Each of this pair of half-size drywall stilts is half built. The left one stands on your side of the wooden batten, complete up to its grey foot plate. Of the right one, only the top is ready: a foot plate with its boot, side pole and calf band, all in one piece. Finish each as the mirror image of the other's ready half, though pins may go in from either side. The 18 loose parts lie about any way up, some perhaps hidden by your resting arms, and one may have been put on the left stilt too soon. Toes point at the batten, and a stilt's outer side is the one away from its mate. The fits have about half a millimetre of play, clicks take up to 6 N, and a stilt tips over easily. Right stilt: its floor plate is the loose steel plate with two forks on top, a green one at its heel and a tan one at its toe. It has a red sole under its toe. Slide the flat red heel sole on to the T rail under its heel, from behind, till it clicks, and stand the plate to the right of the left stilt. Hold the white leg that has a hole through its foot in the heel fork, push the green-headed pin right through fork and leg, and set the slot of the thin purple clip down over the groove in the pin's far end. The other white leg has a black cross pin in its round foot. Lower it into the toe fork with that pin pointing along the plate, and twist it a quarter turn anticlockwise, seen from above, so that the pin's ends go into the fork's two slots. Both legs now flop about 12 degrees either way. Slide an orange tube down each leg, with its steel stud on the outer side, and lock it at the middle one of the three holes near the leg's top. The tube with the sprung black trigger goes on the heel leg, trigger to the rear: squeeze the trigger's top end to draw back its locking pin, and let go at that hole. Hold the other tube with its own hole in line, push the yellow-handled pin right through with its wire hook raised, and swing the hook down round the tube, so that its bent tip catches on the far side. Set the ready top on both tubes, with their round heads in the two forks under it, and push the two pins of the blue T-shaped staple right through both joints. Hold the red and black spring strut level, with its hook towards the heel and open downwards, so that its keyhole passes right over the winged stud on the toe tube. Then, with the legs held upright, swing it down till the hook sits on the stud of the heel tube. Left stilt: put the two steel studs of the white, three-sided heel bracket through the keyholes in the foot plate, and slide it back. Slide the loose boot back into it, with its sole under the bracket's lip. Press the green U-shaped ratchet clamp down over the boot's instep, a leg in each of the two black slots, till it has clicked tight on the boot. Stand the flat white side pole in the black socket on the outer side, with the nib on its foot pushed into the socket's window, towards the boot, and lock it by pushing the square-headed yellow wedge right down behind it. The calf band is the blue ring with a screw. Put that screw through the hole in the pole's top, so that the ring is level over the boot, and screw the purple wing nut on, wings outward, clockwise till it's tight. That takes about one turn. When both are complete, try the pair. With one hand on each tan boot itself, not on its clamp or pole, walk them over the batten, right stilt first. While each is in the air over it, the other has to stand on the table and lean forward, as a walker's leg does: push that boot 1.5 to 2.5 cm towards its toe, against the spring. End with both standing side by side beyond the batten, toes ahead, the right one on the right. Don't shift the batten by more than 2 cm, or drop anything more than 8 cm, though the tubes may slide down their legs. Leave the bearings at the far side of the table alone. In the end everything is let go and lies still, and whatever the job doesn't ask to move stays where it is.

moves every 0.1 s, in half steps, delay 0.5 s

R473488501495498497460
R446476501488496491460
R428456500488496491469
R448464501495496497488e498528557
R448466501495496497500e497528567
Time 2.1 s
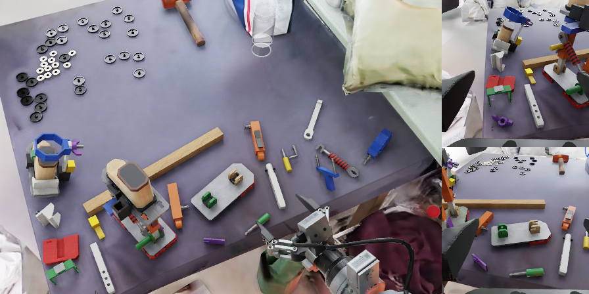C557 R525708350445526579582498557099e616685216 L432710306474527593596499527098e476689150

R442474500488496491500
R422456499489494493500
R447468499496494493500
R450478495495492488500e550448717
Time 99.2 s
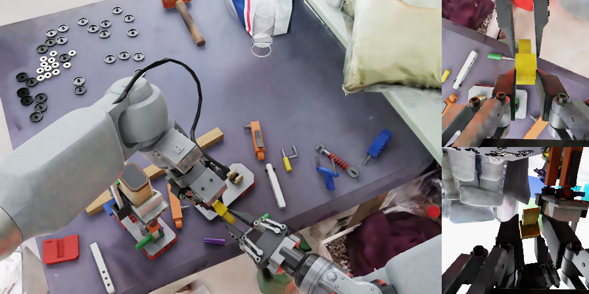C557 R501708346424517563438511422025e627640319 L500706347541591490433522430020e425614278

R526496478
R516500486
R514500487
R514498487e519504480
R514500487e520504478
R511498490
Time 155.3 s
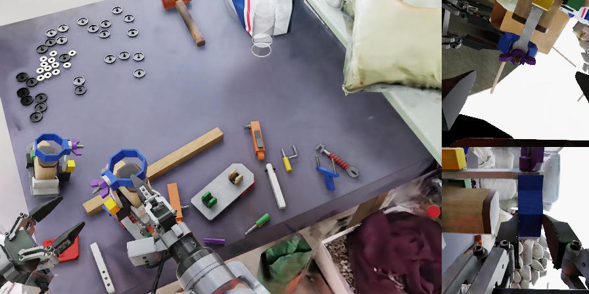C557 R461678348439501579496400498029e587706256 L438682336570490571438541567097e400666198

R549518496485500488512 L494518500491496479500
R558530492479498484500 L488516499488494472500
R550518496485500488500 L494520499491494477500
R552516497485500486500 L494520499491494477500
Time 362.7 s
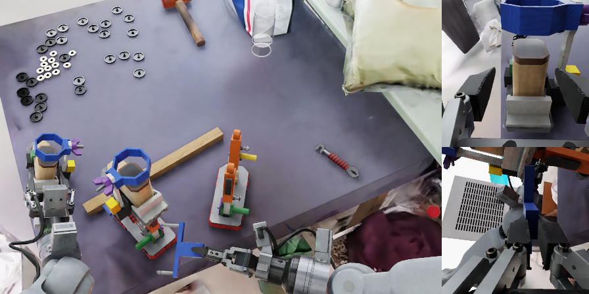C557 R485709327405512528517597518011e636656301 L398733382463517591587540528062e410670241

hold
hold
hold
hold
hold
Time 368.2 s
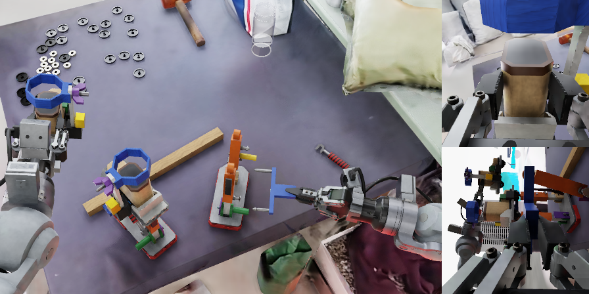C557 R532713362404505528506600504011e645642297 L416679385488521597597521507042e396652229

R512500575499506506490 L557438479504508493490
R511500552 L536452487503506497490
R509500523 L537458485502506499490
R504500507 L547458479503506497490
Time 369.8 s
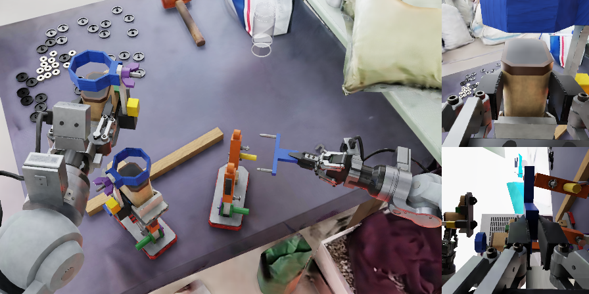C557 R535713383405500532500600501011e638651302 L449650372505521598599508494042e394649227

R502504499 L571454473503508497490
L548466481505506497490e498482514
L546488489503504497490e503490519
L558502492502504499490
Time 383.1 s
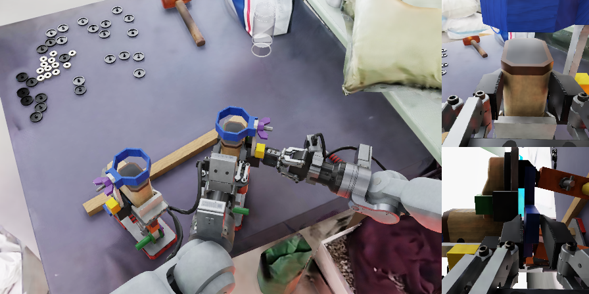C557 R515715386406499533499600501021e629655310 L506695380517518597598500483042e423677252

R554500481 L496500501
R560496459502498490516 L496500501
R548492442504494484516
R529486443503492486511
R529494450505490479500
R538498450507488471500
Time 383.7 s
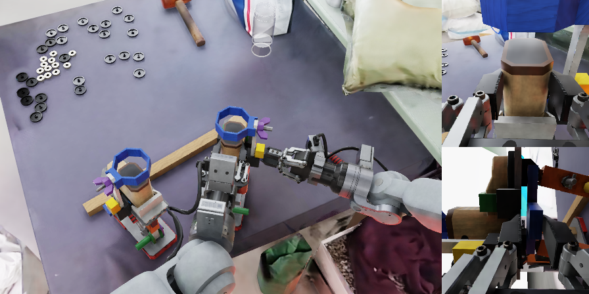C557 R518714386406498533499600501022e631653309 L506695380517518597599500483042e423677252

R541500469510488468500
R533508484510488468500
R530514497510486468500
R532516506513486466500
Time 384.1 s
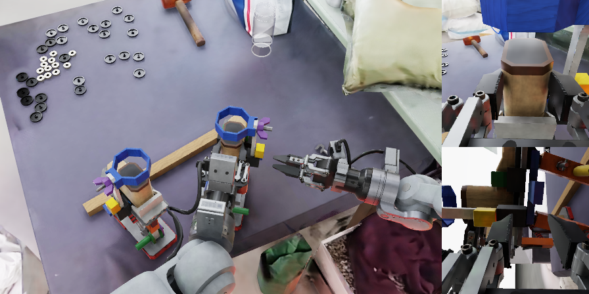C557 R527712377405507530509599505037e639643304 L506695380517518597599500483042e423677252

R533516515512488468500
R533518515510488468500
R533522517513488466500
R532520520512488468500
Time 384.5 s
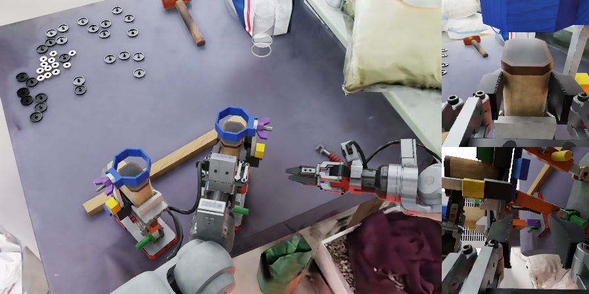C557 R535714371407528523532594513037e645633300 L505695380517518597599500483042e423677252

R530522518510488468500
R532522520512488468500
R530522520512488468500
R528522520510488468500
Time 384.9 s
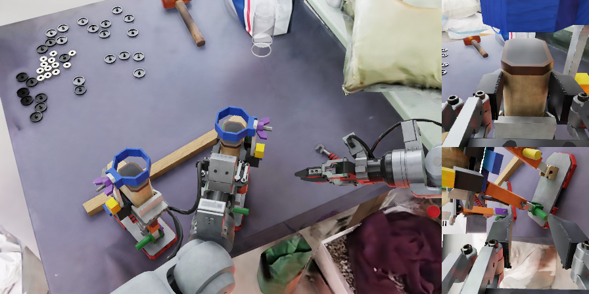C557 R542719373415549517552582525037e646630299 L505695380517518597599500483042e423677252

R528520520510488468500
R528522520512488468500
R529522518512486468500
R527524515510486468500
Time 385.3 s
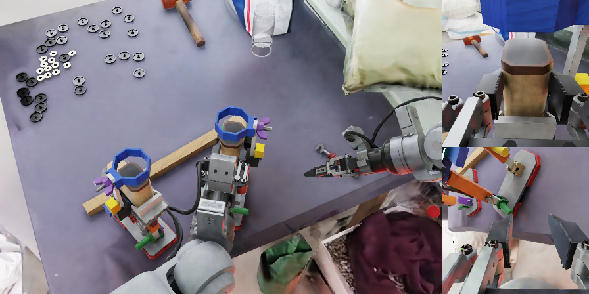C557 R549725377428567515567564536037e646629300 L505695380517518597599500483042e423677252

R529526516511488466500
R532530512511486466500
R531530514509486465500
R534532519509488465500
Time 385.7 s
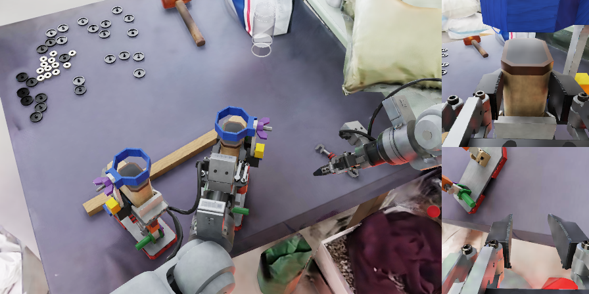C557 R556730381445582516577543547037e644629302 L505695380517518597599500483042e423677252

R535532525511486464500
R538536528509488463500
R533538541509488465500
R531538549508488469500
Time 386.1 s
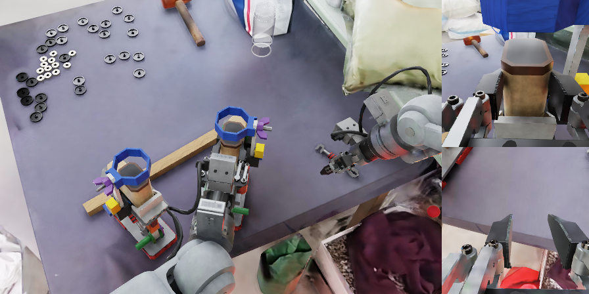C557 R561735386464591519580519557037e639626309 L505695380517518597599500483042e423677252

R526528537505494479500
R520522534504496484500
R515522531503498488500e455486532
R512522526502498490500e453480531
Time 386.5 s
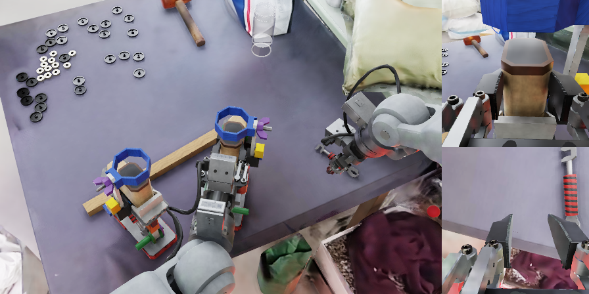C557 R567741392485596524576495565037e631621318 L505695380517518597599500483042e423677252

R516514525502498490500
R515512520502498492500
R509510515
R508512510499498496500e465482518
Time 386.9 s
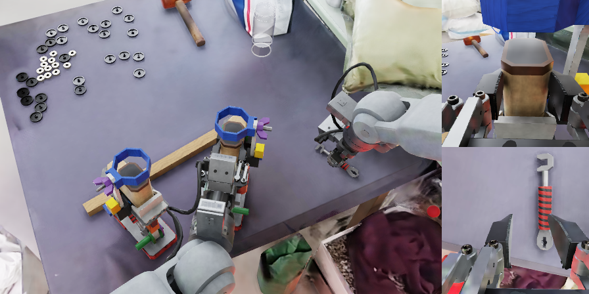C557 R569746400497596528571482568037e622620325 L505695380517518597599500483042e423677252

R510512511500498494500e458476520
R513508514502498492500
R514508512
R511506507
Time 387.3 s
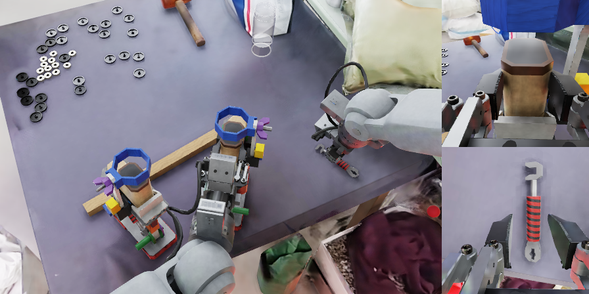C557 R570748405501595530569478569037e615618330 L505695380517518597599500483042e423677252

R506506500e484490506
R505506497e484490506
R507502498
R507502498
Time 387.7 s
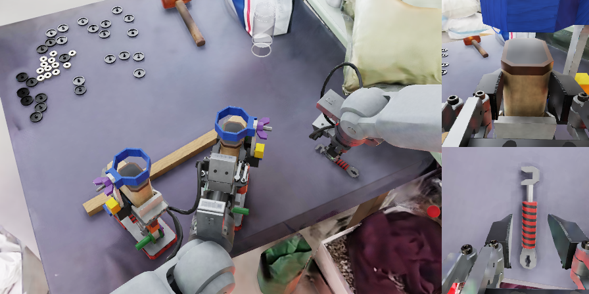C557 R571750407503595531567475570037e609615333 L505695380517518597599500483042e423677252

R504502499
R504502499
R505502497
R505502497
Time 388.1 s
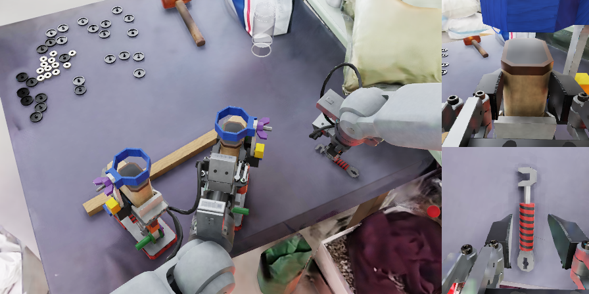C557 R571750408503595531567475570037e607614334 L505695380517518597599500483042e423677252

R504502499
R504502499
R505502497
R505502497
R505502497
R505502497
R505502497
R504502499
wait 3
R502508500498500501500
R501512502495500503500
R503516505495500503500
R501512504e473492510
R501512502e470490511
R503512505
R503508505
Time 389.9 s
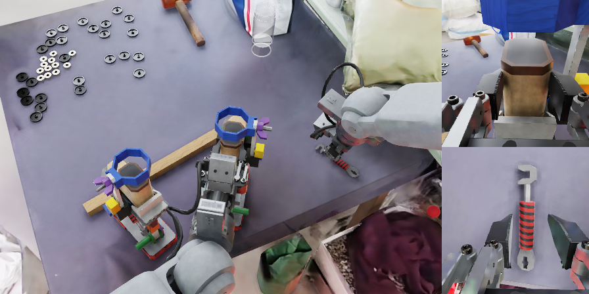C557 R572751408503596529568477570037e606614334 L505695380517518597599500483042e423677252

R501510502
R500514502e475498508
R500512500e473494510
R503510503
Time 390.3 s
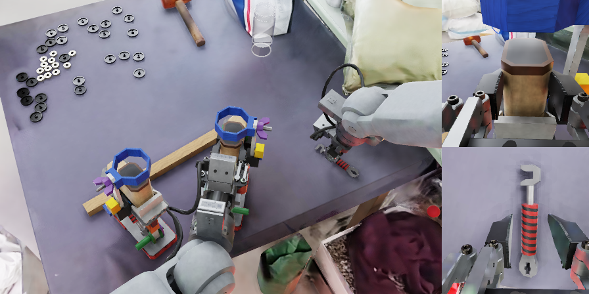C557 R571754408501596528568479570037e602614336 L505695380517518597599500483042e423677252

R502510507
R500510502
R498504500
Re489494503
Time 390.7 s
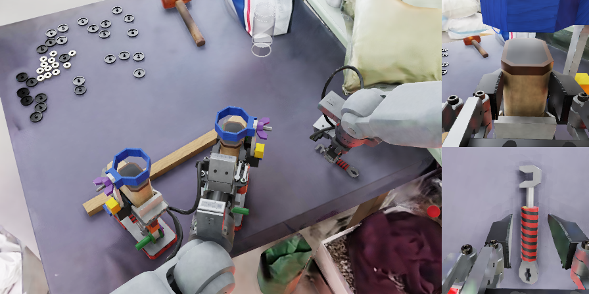C557 R571756409501596528568479570037e599615336 L505695380517518597599500483042e423677252

Re489494503
hold
R500500500500500502470
R498500500500500502470
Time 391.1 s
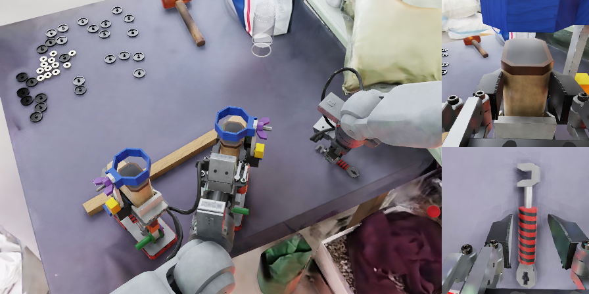C557 R572757409502596528568478570037e597615337 L505695380517518597599500483042e423677252

R501500502500500500479
R501500502500502500490
R502500500500502500490
R500500498500500500490
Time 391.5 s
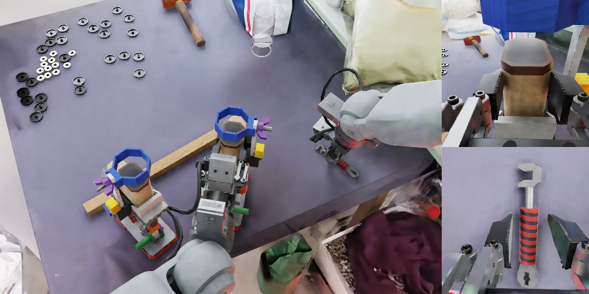C557 R572758409502596528568479570033e596615338 L505695380517518597599500483042e423677252

hold
hold
hold
hold
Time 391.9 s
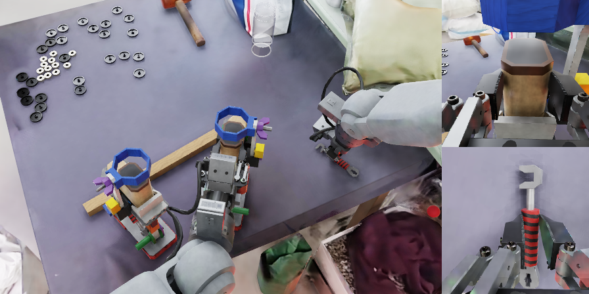C557 R572757410501596528568479570018e596614337 L505695380517518597599500483042e423677252

R490490491
R479478484
R472472479
R471474476
R482486483e490478499
R490496491e487488503
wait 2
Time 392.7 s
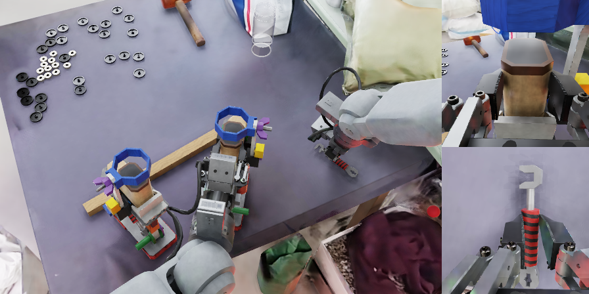C557 R570755408501596528568479570018e597612337 L505695380517518597599500483042e423677252

hold
hold
R497488472506492501490 L499500496
R495474447512484503490 L501498490
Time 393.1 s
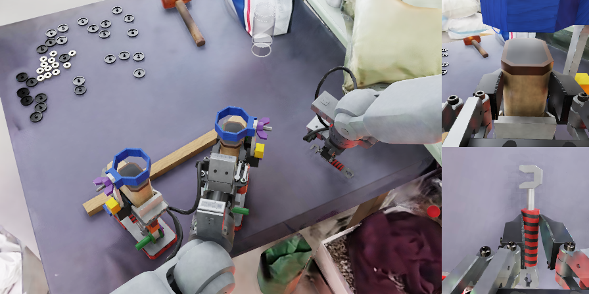C557 R567752406501596528568479570018e597608337 L505695380517518597599500483042e423677252

R493472424511482505490 L500498485
R493486447503488503490 L503498488
R486484449507484504490 L503498486502500500490
R482472448519474507490 L503498480
R476476434518470509490 L504498476
R474480442519470507490 L504498476499500498490
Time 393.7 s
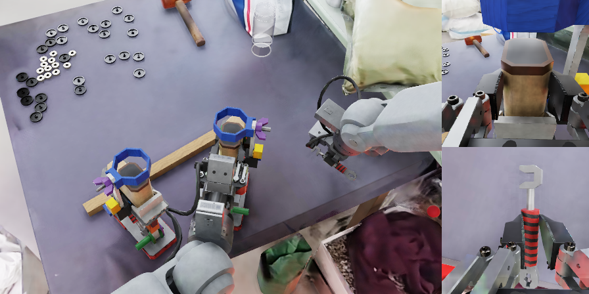C557 R567748400498594534563475573018e602604334 L505695379516518597599500484042e422677252

R472480458521470507490 L504498476
R473482460519472507490e539504477 L504498476500500500490
R476484465519472507490e536508480 L504500484
R472482470520472509490 L506500491
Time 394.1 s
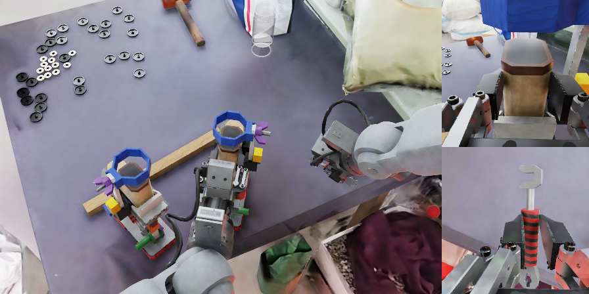C557 R564743391489590542553469579018e611600329 L504694377516517597599501484042e421677250

R474486473521472507490 L505500497
R476486473519470505490 L505500497
R476488473519470507490 L504500499
R477486476521472507490e524520487 L504500499
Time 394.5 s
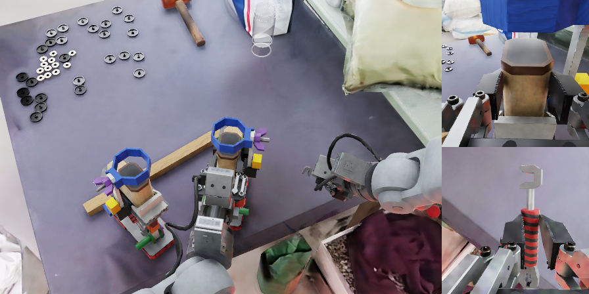C557 R558739383474582552536458584018e618599325 L504694373515517597599500485042e420677248

R477488476521472505490e526524488 L505500497
R475488477521472507490 L505500497
R474486479521472507490 L504500499
R480490481519472505490 L504500499
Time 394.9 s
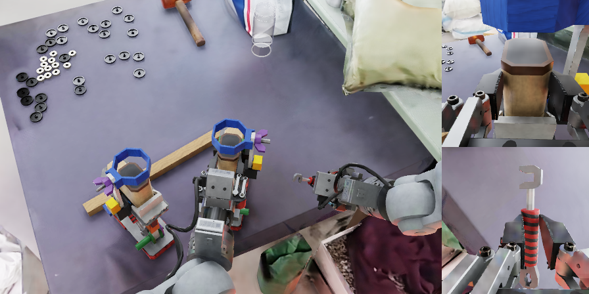C557 R551735378457571556520447582018e622600323 L504694372515517597599500485042e420678248

R478488480519472507490e514522493 L505500497
R478486482521472507490e517526492 L505500497
R477484484523472508490 L504500499
R475484485523472508490 L504500499
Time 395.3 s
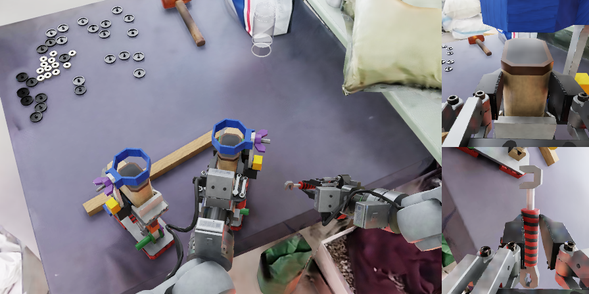C557 R545731374441559555505434575018e625604321 L504694372515517597599500485042e420678248

R475486483521472505490 L505500497
R473486483521472505490 L505500497
R473484485523470508490 L504500499
R472486487523470508490 L504500499
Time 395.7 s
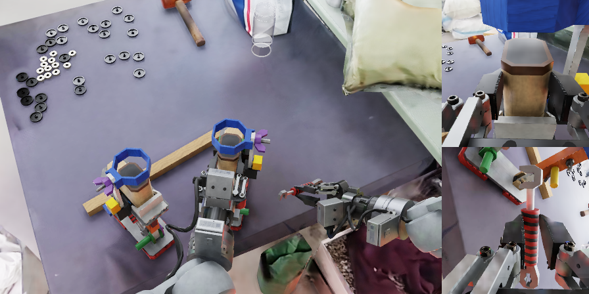C557 R539728369427548549493424564018e626607321 L504694372515517597599500485042e420678248

R473488491523472506490e486522513 L505500497
R471488493521472505490e484522513 L505500497
R469490498521470507490 L504500499
R467492502523470508490 L504500499
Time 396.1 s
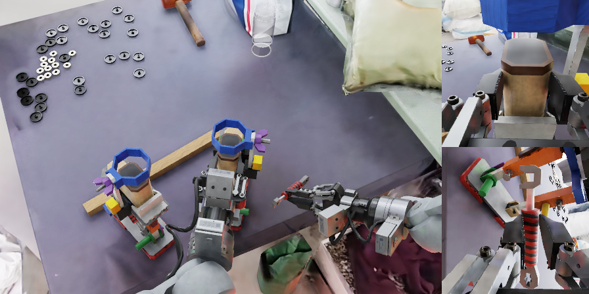C557 R534724364415537539485414549018e624611323 L504694372515517597599500485042e420678248

R466500514523470506490 L505500497
R463504524523470506490 L505500497
R468510535519478505490 L504500499
R479514536512488503490 L504500499
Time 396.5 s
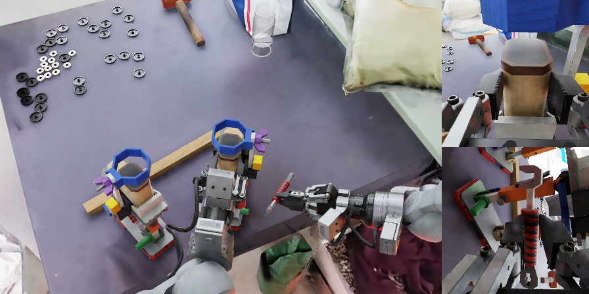C557 R528722361407527524481407531018e620615327 L504694372515517597599500485042e420678248

R485514527508492502490e482534506 L505500497
R486510521506492501490e491530502 L505500497
R489506520505494503490 L504500499
R491504518505496503490 L504500499
